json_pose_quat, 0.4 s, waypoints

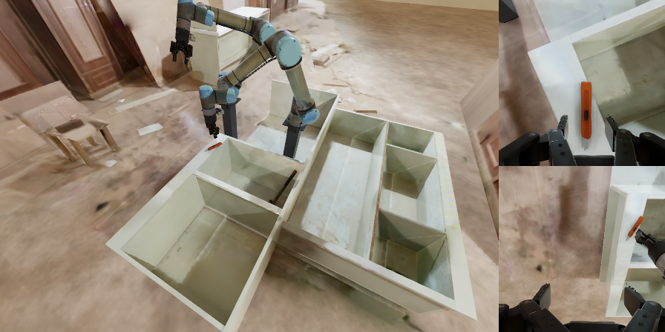R 371 -363 881, 48 1 -87, 1 100 2, 87. L 477 -106 515, 1 1 -100, 38 92 1, 48. Camera 1253 590 1354, -58 -32 -75, -48 88 0
{"right": {"position": [0.371, -0.363, 0.881], "rotation": [0.250, 0.007, 0.968, 0.008], "gripper": 0.087}, "left": {"position": [0.477, -0.106, 0.515], "rotation": [0.002, 0.195, 0.981, 0.005], "gripper": 0.048}}

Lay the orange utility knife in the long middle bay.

{"right": {"gripper": 0.088}, "left": {"position": [0.481, -0.104, 0.451], "rotation": [0.000, 0.190, 0.982, 0.002], "gripper": 0.043}}
